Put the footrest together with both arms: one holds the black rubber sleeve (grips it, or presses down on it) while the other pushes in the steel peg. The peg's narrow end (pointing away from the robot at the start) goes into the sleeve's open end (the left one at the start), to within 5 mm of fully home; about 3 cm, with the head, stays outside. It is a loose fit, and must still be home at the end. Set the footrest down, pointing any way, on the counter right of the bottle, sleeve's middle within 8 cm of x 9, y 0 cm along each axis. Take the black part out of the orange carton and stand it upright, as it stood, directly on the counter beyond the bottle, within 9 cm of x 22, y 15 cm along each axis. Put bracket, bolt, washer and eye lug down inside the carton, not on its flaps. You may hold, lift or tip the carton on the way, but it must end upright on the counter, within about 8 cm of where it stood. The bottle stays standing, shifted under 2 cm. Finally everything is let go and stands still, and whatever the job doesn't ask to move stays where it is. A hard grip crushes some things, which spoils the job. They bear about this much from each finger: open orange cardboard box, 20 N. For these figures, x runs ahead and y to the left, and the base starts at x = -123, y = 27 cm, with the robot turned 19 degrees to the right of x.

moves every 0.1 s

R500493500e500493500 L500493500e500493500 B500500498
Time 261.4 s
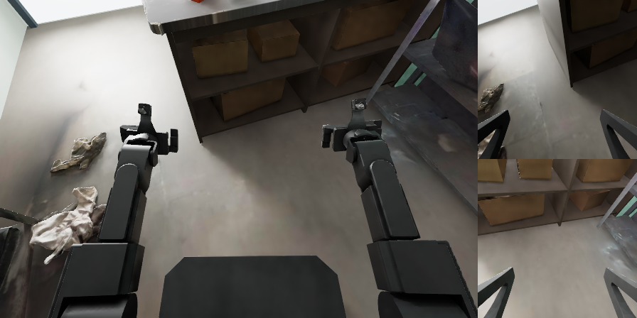C559 R575626352509550586599484499099e581605234 L434627351489551585598518503099e431604233

R500487500e501486500 L497486500e500486500
R500480500e501479500 L497479500e500479500
R500474500e501473500 L498473500e500473500
R500470500e500469500 L499469500e500469500
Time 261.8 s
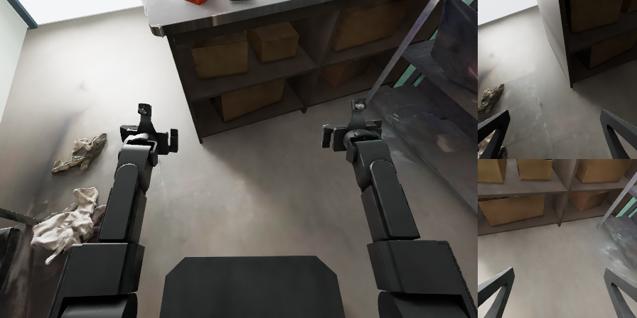C560 R577628349510551586599484499099e582608231 L436629348489551585598518502099e432607230

R500466500e500465500 L499465500e499465500
R500462500e500461499 L499461501e500461500
R499458501e500457499 L499458501e501457500
R500457501e500453499 L498458501e501453500
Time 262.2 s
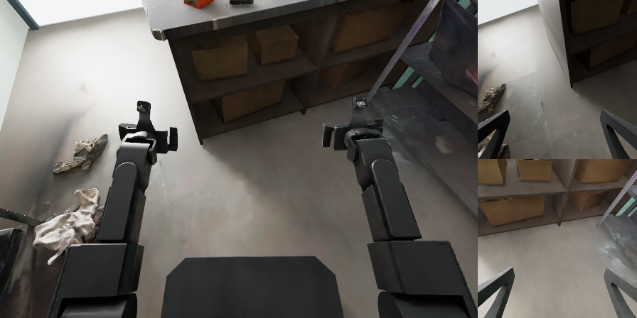C559 R573621352509552585599484499099e580602234 L433621350488552585598518503099e430601232

R500457501e500449499 L498457501e501449500
R501456501e499446499 L499458502e502446500
R501456502e497442499 L501458502e504442499
R501456502e496438499 L501458502e505439499
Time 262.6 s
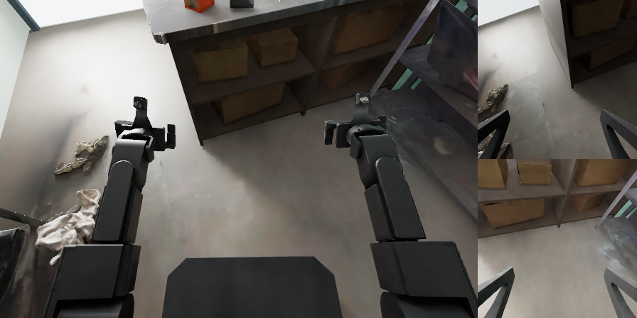C559 R578620353509552585599484499099e585605236 L437621352488552584598518503099e433604234

R501455503e495435499 L500456503e506435499
R501461503e494438499 L500462503e507438499
R500468503e493441498 L500469503e509442499
R500468502e493438498 L501468502e510438498
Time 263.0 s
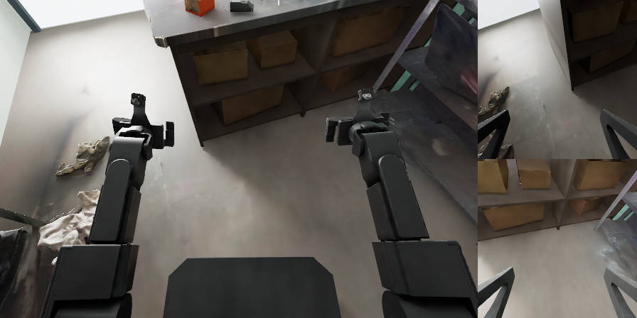C560 R576617352509551586599484500099e584604235 L435618349487551585598518504099e431604232

R500471501e493441498 L500472502e509441498
R500467502e493437498 L500468502e509437498
R501470501e493440498 L501471502e509440498
R501466502e493436497 L501467502e510436498
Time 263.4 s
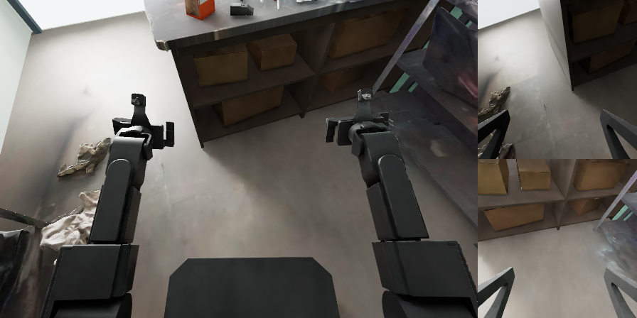C560 R574619353509552585599484499099e582605236 L433620351488552585598518504099e429605233

R501469502e493439497 L501470502e510439498
R501471502e493442498 L500472502e509442498
R501468502e493438497 L500468502e509438498
R501471501e493441497 L500472502e509441498
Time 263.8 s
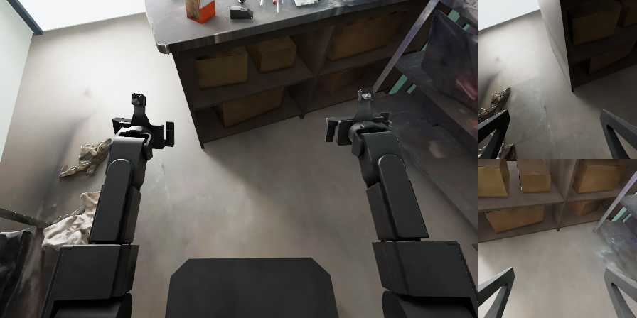C560 R577620353508551586599484500099e586607236 L436621351487551585598518504099e432607233

R501467502e493437497 L500468502e509437498
R501470501e493440498 L500471502e509440498
R501466502e493436497 L500467502e510436498
R501469502e493439497 L500470502e509439498
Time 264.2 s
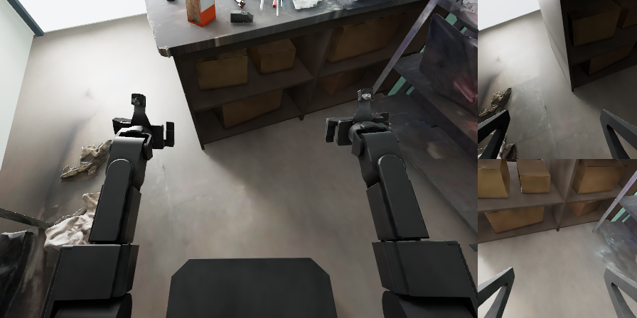C560 R576619349510552585599484498099e583605232 L435619348488552585598518503099e429605231

R501472502e493442497 L500473502e510442498
R501468502e493438497 L500469502e509438498
R501471501e493441497 L499472501e509441498
R501467502e493437497 L500468502e510437498
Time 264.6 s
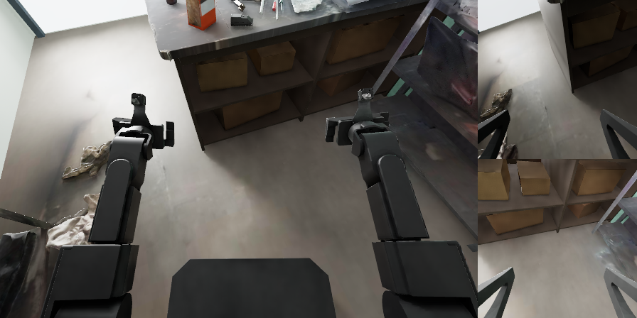C560 R573620351509551585599484499099e581606233 L432620349488551585598518503099e427606231

R501470501e493440497 L500471502e509440498
R501466502e493436497 L499467502e509436498
R501469502e493439497 L500470502e510439498
R500472502e492442497 L500473502e509442498
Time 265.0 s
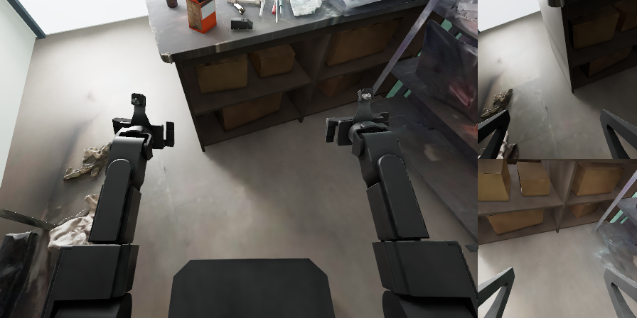C559 R574616353509551585599484499099e582603235 L433617351488551585598518503099e428603234

R501468502e492438497 L500469502e510438498
R501471501e492441497 L500472501e509441498
R501467502e492437497 L500468502e509437498
R501471501e492440497 L500472502e510440498
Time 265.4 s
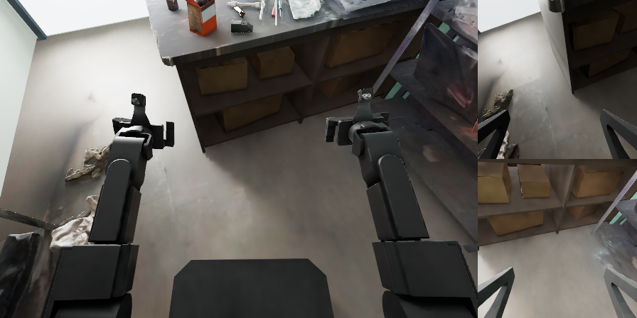C560 R577622355509551585599484499099e585608238 L436623353487552585598518504099e432608235

R501466502e492436497 L500467502e510436498
R501469502e492439497 L499470502e509439498
R501472502e492442497 L500473502e510442498
R501468502e492438497 L500469502e509438498
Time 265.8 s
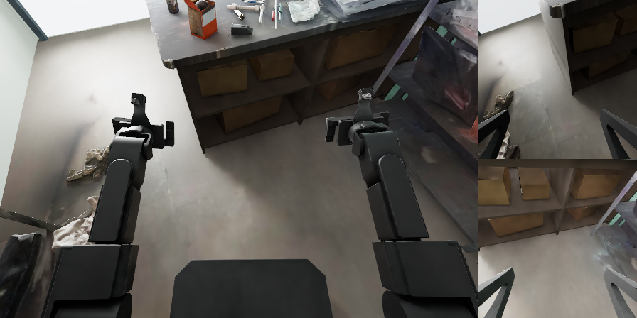C560 R575619352509551586599484499099e582606235 L434620351488551585598518503099e429606233

R501471501e492441498 L500472501e509441498
R501467502e492437498 L500469502e510437498
R501471501e492440497 L500472502e509440498
R501472502e492441497 L500473502e510441498
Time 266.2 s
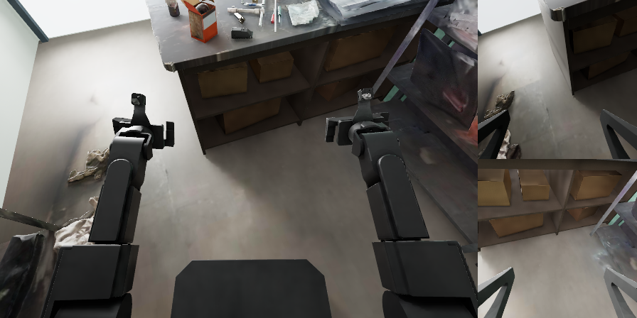C561 R576620348509551585599484499099e584606230 L436620346488551585598518503099e431606229

R501475502e492444497 L500476502e510444498
R501477501e493447497 L500478502e509447498
R501481501e492450497 L498482501e509450498
R501483500e492453497 L498483500e508453498
